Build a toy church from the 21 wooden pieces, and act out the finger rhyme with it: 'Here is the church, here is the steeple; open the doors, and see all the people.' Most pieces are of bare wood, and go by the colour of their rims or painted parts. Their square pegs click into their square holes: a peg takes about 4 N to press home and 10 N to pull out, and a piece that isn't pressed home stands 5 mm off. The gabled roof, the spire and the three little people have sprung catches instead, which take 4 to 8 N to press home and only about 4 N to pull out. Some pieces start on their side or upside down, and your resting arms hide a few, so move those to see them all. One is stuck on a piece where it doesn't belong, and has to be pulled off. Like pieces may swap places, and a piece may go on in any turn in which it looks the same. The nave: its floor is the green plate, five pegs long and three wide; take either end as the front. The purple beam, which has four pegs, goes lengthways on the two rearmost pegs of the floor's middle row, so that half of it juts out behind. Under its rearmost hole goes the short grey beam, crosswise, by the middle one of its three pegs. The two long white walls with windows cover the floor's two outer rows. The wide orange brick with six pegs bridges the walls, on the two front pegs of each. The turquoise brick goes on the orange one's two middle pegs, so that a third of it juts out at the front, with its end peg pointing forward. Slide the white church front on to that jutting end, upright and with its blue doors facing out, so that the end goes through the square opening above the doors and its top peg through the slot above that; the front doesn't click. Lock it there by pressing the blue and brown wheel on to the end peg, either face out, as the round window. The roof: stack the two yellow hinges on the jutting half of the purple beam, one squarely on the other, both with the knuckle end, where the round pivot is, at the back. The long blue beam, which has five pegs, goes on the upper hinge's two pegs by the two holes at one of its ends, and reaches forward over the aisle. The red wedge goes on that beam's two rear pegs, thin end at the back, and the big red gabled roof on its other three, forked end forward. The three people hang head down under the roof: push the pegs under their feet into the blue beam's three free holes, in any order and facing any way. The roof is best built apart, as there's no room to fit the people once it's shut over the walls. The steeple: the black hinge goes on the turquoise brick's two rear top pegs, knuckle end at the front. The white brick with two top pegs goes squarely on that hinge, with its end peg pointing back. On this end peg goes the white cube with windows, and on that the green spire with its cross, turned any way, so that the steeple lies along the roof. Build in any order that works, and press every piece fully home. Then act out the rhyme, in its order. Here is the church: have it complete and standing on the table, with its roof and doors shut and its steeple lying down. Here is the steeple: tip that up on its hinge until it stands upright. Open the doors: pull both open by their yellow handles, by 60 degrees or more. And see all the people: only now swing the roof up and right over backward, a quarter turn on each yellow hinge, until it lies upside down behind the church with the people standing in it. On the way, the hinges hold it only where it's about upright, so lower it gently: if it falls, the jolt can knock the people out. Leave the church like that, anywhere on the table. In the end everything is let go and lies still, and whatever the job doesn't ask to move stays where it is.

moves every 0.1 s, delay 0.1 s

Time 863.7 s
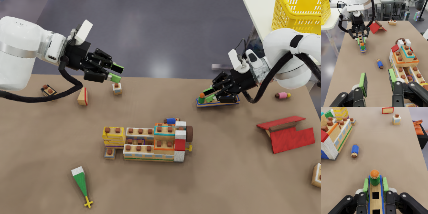C551 R543678410414550489487500599028e617589312 L471644401591540490496485401044e396568299

R484472483501500493500
R478477480501500493500
R476489480501500493500
R477496482501500494500
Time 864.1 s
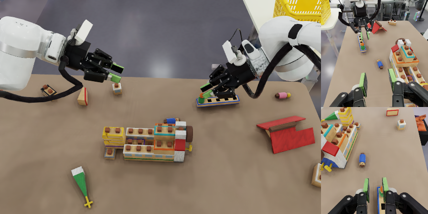C551 R537668403419558488486501599028e612579305 L471644401591540490496485401044e396568299

R479502483501501494500
R479503482501500494500
R481507484501500494500
R483512486501500495500
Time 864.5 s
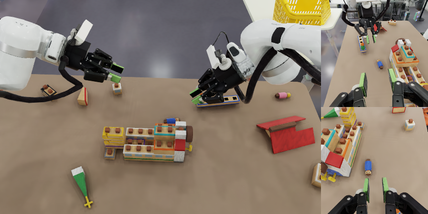C551 R528669397425565489486500599028e606573301 L471644401591540490496485401044e396568299

R486517488501500496500
R489516491501500497500
R492513493
R493510496500500498500
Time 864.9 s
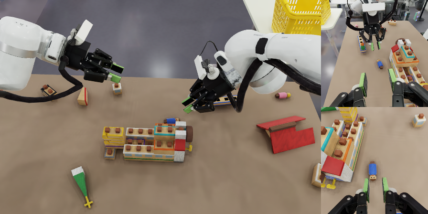C551 R523674392428569489486500599028e603572300 L471644401591540490496485401044e396568299

R493509497
R493507498
R495506498
R496506499
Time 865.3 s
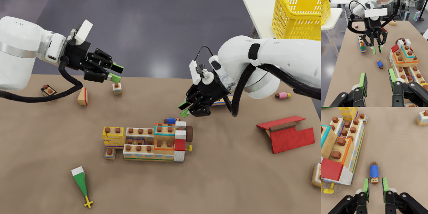C551 R520678391430570489485500599028e602573301 L471644401591540490496485401044e396568299

R496503499500500500500
R495503499
R495504499
R497504500
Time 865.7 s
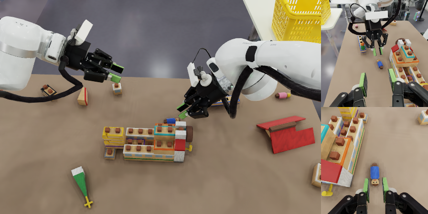C551 R519680390430571489485500599028e602573302 L471644401591540490496485401044e396568299

R498502500
hold
hold
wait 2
R495504499500500500513
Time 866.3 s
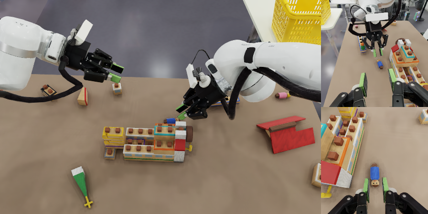C551 R518681390430571489486500599028e601574302 L471644401591540490496485401044e396568299

R491510497500500500513
R488514497500500500512
R488514498
R491509499
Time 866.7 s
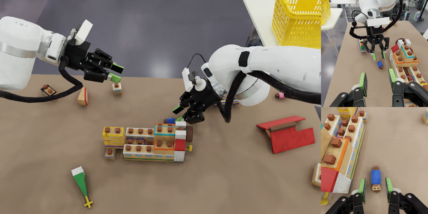C551 R515685389430571489485501599042e601575304 L471644401591540490496485401044e396568299

R493507500
R494505500
R494505501
R494505501
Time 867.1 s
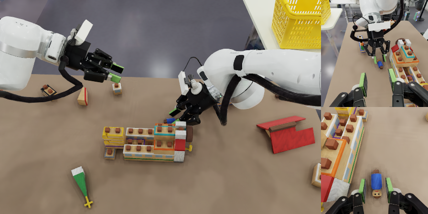C551 R512687388430571489485501599042e600577305 L471644401591540490496485401044e396568299

R494506500
R494506500
R496504501
R498501501
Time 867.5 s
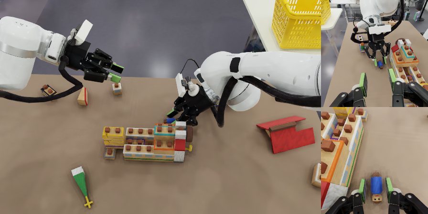C551 R510689388430571489485501599042e599578306 L471644401591540490496485401044e396568299

hold
hold
hold
R500500500500500500460
R500500500500500500460
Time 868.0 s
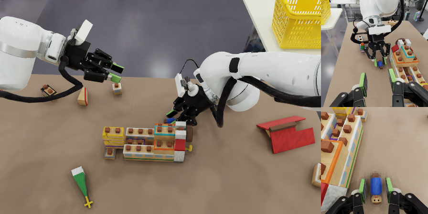C551 R510689388430571489485501599041e599578307 L471644401591540490496485401044e396568299

R500500500500500500460
R500500500500500500470
R500500500500500500478
R500500500500500500478
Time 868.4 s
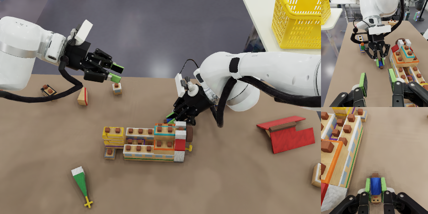C551 R510689388430571489485500599022e599578306 L471644401591540490496485401044e396568299

R500495500500500500478
R500491500
R500481500498502499490
R500475499496504499490
R500475499492508499490
R501479499489511498490
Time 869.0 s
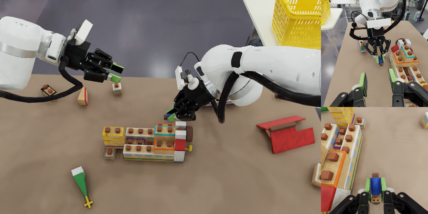C551 R510683389430571490488503599022e598575304 L471644401591540490496485401044e396568299

R502484499488512498490
R500483499487513497490
R499482499487513497490
R500483499487513497490
